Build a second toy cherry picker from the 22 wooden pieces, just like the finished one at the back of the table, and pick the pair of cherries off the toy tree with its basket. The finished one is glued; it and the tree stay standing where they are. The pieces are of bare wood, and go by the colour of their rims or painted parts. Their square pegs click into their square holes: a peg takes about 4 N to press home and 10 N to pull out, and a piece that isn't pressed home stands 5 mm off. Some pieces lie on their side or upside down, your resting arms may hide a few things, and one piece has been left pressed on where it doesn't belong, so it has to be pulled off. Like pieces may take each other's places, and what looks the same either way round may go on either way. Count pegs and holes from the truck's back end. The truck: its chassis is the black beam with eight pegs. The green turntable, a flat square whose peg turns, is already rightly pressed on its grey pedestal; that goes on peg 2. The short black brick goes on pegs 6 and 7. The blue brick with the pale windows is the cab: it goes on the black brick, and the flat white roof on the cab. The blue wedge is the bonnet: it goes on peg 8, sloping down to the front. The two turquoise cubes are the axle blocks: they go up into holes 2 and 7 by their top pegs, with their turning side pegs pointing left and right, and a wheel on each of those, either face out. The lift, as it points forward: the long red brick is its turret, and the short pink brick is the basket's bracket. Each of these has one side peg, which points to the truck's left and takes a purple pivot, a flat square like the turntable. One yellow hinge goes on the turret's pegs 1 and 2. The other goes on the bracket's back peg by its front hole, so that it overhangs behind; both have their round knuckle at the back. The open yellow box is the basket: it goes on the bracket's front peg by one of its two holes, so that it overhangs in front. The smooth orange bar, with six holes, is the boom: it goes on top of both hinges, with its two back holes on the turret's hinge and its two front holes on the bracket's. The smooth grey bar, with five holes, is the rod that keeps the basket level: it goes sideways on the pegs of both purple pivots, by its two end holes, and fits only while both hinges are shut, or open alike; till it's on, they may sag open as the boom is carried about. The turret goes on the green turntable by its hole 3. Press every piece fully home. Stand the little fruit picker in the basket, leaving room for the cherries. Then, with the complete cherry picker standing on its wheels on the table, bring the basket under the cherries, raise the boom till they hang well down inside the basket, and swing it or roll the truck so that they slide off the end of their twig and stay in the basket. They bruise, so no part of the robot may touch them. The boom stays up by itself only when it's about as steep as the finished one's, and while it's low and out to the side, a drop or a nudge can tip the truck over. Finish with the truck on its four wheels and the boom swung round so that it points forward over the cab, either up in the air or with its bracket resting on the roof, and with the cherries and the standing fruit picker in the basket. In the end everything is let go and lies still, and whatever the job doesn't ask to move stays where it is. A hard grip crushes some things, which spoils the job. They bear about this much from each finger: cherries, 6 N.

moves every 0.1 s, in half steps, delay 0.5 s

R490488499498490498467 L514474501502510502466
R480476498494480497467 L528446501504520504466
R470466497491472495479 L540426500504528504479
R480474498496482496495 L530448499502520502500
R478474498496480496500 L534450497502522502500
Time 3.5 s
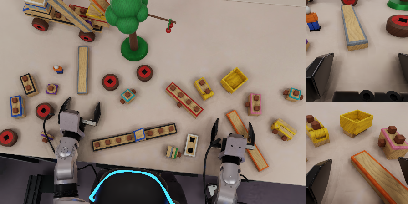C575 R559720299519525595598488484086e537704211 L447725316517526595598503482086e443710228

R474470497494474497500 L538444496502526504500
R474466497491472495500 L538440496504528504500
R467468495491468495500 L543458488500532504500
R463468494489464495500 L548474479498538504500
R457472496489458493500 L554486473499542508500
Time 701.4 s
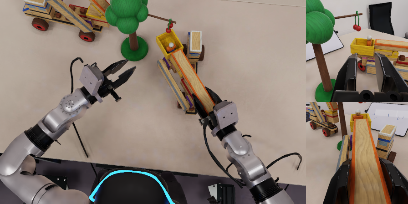C575 R529689313454516587588501547031e569674231 L486676325577499564564500423022e421678263

R498496500
R498496500
R498496500
R498496500
R498496500
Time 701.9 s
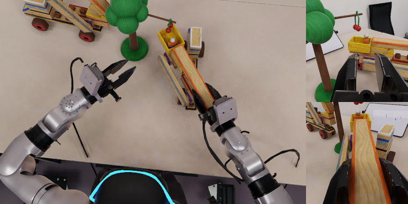C575 R529689315455516588589501545031e569675233 L486676325577499564564500423022e421678263

R498496500
R498496500
R498496502
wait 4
R500496500504500502490
R500496500506500501490
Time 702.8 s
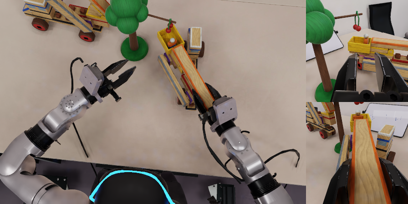C575 R529689315455516588589500546031e569675233 L486676325577499564564500423022e421678263

R500494502508498503490
R500494502509498505490
R502494502511498507490
R502494502511498507490
R502492500513498507490
R502492500513498507490
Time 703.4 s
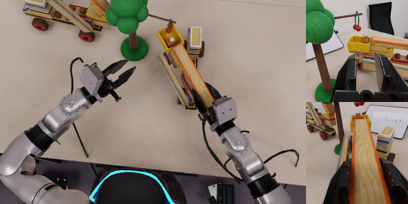C575 R528689315454514588589500546031e569676233 L486676325577499564564500423022e421678263

R502492500515498507490
R502492500513498507490
R502494500513498507490
R502494500511498505490
R502496500509500505490
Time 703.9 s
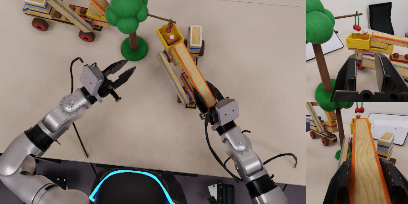C575 R529687316452504588588500548031e568679232 L486676325577499564564500423022e421678263

R502496498506500503490
hold
hold
hold
hold
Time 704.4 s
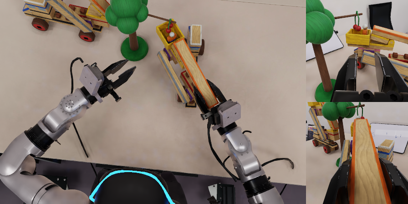C575 R529686316451495587587500549031e567683232 L486676325577499564564500423022e421678263

R502498500504500502490
hold
R502498500506500503490
R502498500509498505490
R504496502511498507490
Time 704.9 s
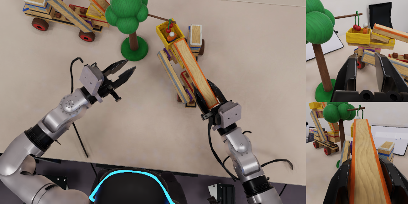C575 R529686316451493587587500549031e566684232 L486676325577499564564500423022e421678263

R504496502511498505490
R502496502511498505490
R502494504513498505490
R502494504513496507490
R502494504513496507490
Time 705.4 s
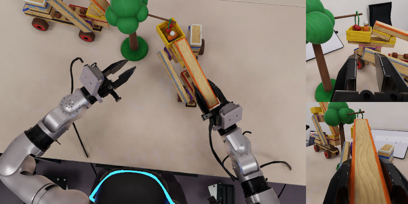C575 R530685316451487586587501550031e565686232 L486676325577499564564500423022e421678263

R503494506511496505490
R503496506511496505490
R503496506509496505490
R502496504509496505490
R500498504506496503490
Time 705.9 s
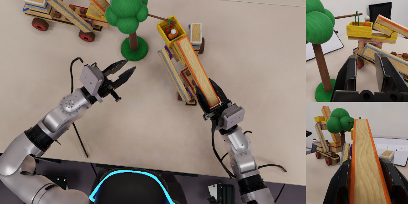C575 R530684316450477584586500551031e563689233 L486676325577499564564500423022e421678263

R500498504506498503490
R498498502
hold
hold
hold
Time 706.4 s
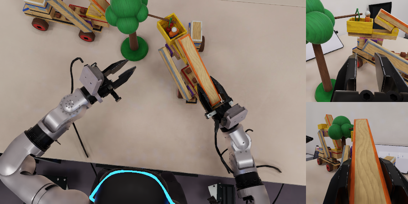C575 R531683317449469580584500553031e561692234 L486676325577499564564500423022e421678263

R498500498
R498500496500502500490
R497500494500506500490
R497500490498508500490
R497500488498508500490
R495502488498506498490
R495502488498508498490
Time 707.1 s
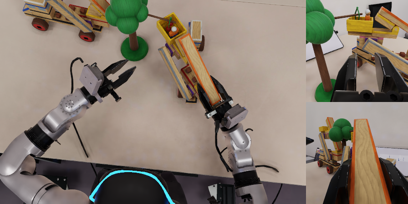C575 R531682317449468580585500553031e560693234 L486676325577499564564500423022e421678263

R495502488498510498490
R495502486500512498490
R495502486500512498490
R494502484500512500490
R494502484500512500490
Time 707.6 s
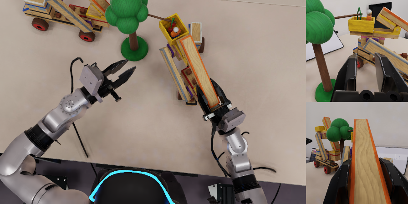C575 R531682315454468583588500548031e561693232 L486676325577499564564500423022e421678263

R495502486500512500490
R495502488500512500490
R495502488498510500490
R495502490498508500490
R495502490500506500490
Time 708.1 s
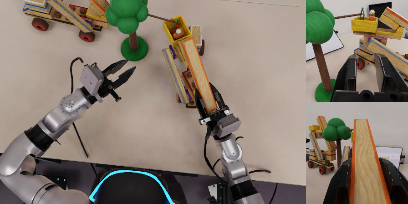C575 R530682313462469587592500540031e560693229 L486676325577499564564500423022e421678263

R495502492500506500490
R495502492
R495502494
R498502496
R498502496
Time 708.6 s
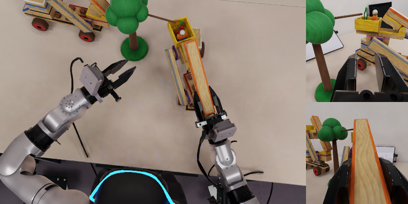C575 R529682311469469590595500533031e560694226 L486676325577499564564500423022e421678263

R498504496
R498502498
hold
hold
hold
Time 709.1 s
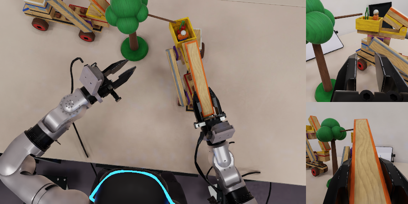C575 R529682310471469590595500531031e559694226 L486676325577499564564500423022e421678263

hold
R498502498500502498490
R498502498500506498490
R496502498500510500490
R496502500500512500490
R494502501500514500490
R494502499500516498490
R492502499500518498490
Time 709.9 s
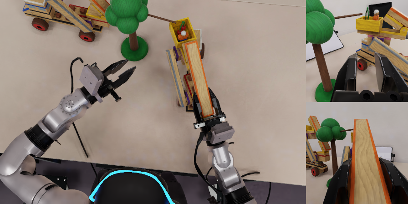C575 R529682310472469591596499529031e559695225 L486676325577499564564500423022e421678263

R492502499500518498490
R492502501500520498490
R490502501498520498490
R490504501496520498490
R490504501496520498490
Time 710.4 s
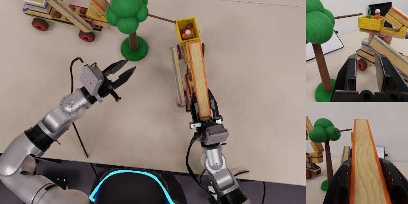C575 R529682310483468593598500518031e556697225 L486676325577499564564500423022e421678263

R490506503492514499490
R492508505488508497490
R492510505486502497490
R495510507484502500490
R497510506484500502490
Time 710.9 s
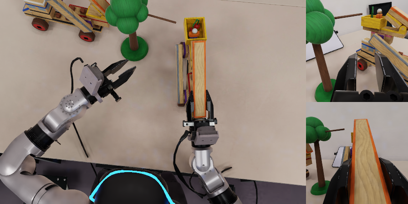C575 R528682310498469595600500502031e553700226 L486676325577499564564500423022e421678263

R499510506486500501490
R498508504488498501490
R498508504490500499490
R496506502492498499490
R496508502494500499490
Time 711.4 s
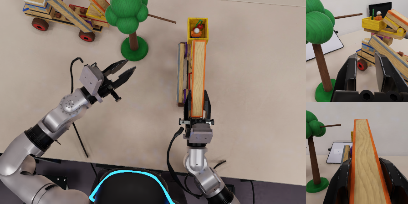C575 R527683311502477597600498497031e552701228 L486676325577499564564500423022e421678263

R496510502
R498510502
R496510502
R496510502
R498510502
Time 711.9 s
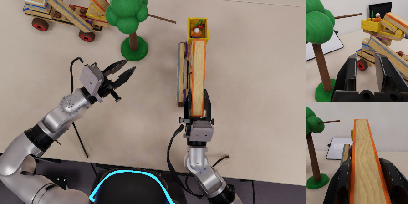C575 R527683311502481598600498498031e553700229 L486676325577499564564500423022e421678263

R500508500
R500508500
R500508500
R500506500
R500506500
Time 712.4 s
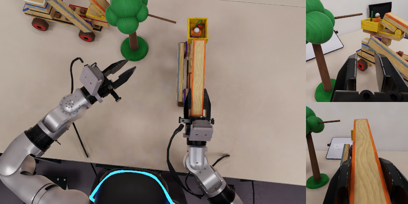C575 R527683312502481598600498497031e553700230 L486676325577499564564500423022e421678263

R500506500
R500504500
R500504500
R500504500
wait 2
R500502500498498500522
R500502500500498500522
R500494500502500502519
R502476500510502503500
R500480500508502503500
R500484500506500501500
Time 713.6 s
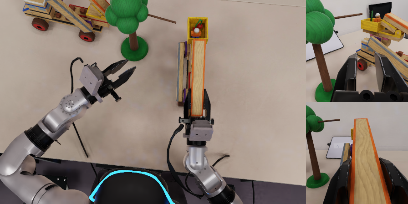C575 R527685312502484599600498498033e553700229 L486676325577499564564500423022e421678263

R500488500
R501496490
R502500480
R502506458
R499508448
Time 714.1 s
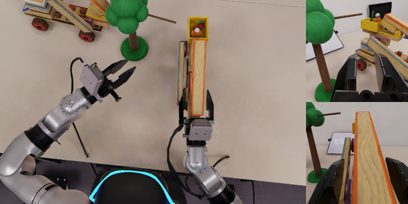C575 R526685312501485599600499499052e553700229 L486676325577499564564500423022e421678263

R498504456
R496500464
R497504468
R497506468
R497504472
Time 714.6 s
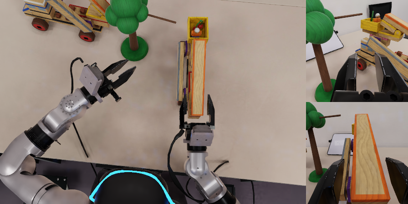C575 R527686306501485599600499498052e553699224 L486676325577499564564500423022e421678263

R496504478
R496506480
R498506480
R498506480
R498506482e509486489
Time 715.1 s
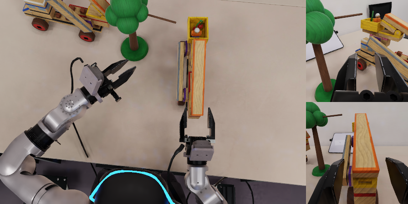C575 R527686299501483599600499498052e554697216 L486676325577499564564500423022e421678263

R497506488e508490497
R497506492
R500508496
R500508498
R500508498
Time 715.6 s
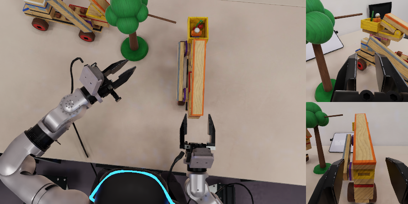C575 R527687295502483598600499498052e554695213 L486676325577499564564500423022e421678263

R500508498
R500508498
R500504498
hold
hold
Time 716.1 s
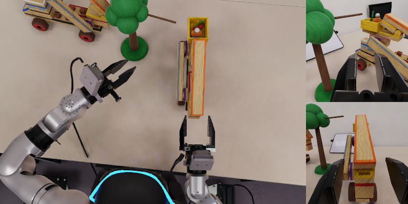C575 R527687295501482598600499499052e555694213 L486676325577499564564500423022e421678263

hold
hold
hold
hold
hold
hold
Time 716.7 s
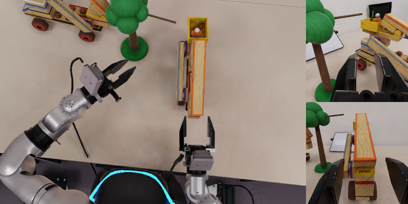C575 R527687295501483599600498499052e555694213 L486676325577499564564500423022e421678263

hold
hold
hold
hold
hold
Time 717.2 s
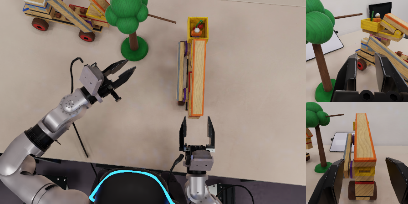C575 R527687295501483599600499499052e555694213 L486676325577499564564500423022e421678263

hold
hold
hold
hold
hold
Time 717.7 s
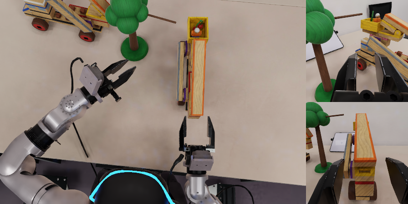C575 R527687295501483599600499499052e555694213 L486676325577499564564500423022e421678263

done
